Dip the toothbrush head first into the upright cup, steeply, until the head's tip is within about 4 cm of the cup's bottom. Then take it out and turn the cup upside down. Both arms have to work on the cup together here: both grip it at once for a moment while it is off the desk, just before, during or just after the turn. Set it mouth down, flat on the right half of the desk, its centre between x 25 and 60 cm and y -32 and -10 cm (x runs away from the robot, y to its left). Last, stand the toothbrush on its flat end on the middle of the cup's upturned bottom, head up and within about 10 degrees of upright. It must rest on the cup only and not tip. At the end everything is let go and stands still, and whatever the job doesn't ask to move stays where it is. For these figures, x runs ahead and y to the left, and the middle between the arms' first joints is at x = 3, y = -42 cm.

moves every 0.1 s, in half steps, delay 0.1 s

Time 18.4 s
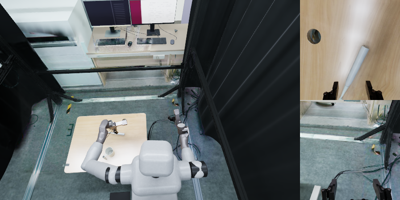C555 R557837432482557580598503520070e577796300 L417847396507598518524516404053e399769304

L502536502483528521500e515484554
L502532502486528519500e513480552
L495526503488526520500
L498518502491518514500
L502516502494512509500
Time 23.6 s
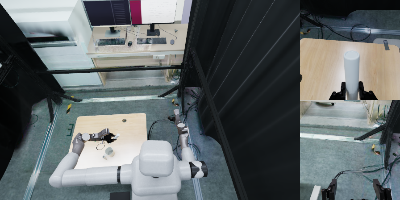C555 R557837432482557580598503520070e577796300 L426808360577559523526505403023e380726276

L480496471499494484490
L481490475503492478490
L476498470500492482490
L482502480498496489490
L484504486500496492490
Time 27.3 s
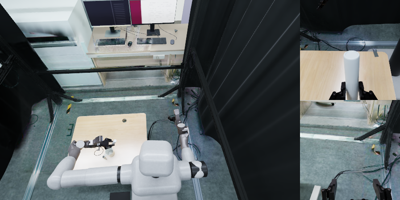C555 R557837432482557580598503520070e577796300 L426808350583552519516510402023e380724274

L534510511513524525490
L536516516513524525490
L533518517513526525490
L530524521513526525490
L528528522513524525490
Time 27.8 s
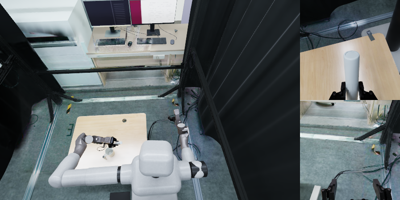C555 R557837432482557580598503520070e577796300 L433815352569572507488521403023e380728277

L524532521513524525490
L522534521513526525490
L518540522513526527490
L517542524513524525490
L513546523513524525490
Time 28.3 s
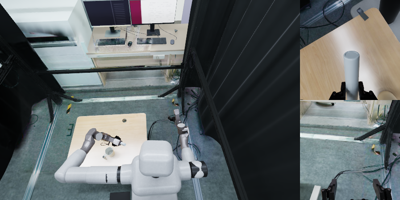C555 R557837432482557580598503520070e577796300 L436826357550587501461524411023e381737283

L510550521511524527490e513554527
L506554520511526525490e517556528
L506556520511524523490
L499562516511524527490
L497562516509524526490
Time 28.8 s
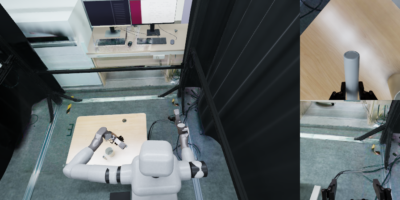C555 R557837432482557580598503520070e577796300 L436839361529596502439520423023e384748290

L492562517509524524490
L486564516511524527490
L485564511511524527490
L488564510509522524490
L493540503505512513490
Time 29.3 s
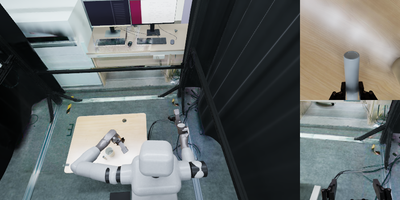C555 R557837432482557580598503520070e577796300 L431857365503600508419507442023e389757296

L494536501504510509490
L486538507505512513490
L489542502503512513490
L498524502503506507490
L500520502
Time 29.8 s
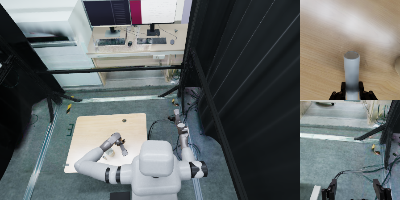C555 R557837432482557580598503520070e577796300 L429865366495599511414501449023e392762298

L499520506
L499522504500502502490
L499518504
L501514504
L499512506
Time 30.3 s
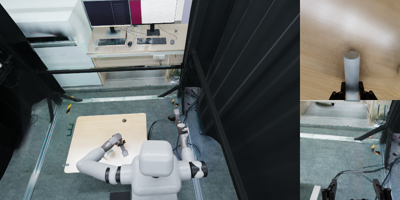C555 R557837432482557580598503520070e577796300 L429870366494599511414500450023e394764299

L499512506502502500490
L499512504
L500508502502500500522
L500506500500500500522
L502502502500500500519
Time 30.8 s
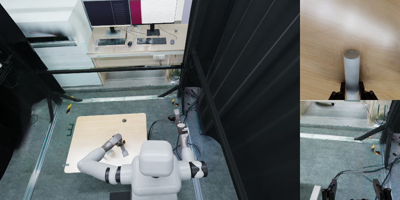C555 R557837432482557580598503520070e577796300 L428872367494599512413500450041e394765299

hold
hold
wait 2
L498466500
L497432497
L487406495505494503500
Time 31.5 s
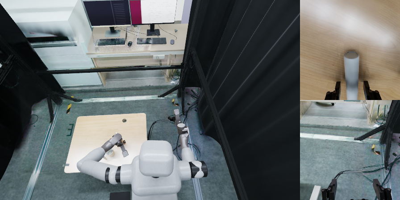C555 R557837432482557580598503520070e577796300 L429867366494599511414500450044e392762298

L482400488507488506500
L478412479507486508500
L477422475507486508500
L472436467507486508492
L468442467506484509492
